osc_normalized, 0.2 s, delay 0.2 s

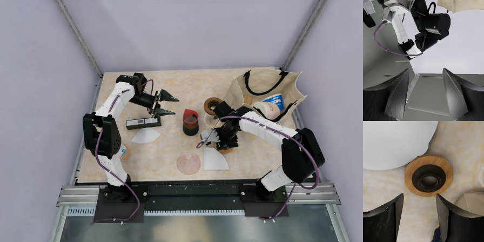R 221 -160 72, -2 21 -98, 97 25 3, 53. L 289 74 277, -21 -93 -31, 93 -28 23, 53. Camera -172 16 942, 51 4 -86, 0 -100 -4

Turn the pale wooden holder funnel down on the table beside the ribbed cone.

[0.003, 0.002, -0.001, 0.002, -0.003, 0.000, -0.21, 0.000, 0.000, 0.002, 0.000, 0.000, 0.000, -0.21]
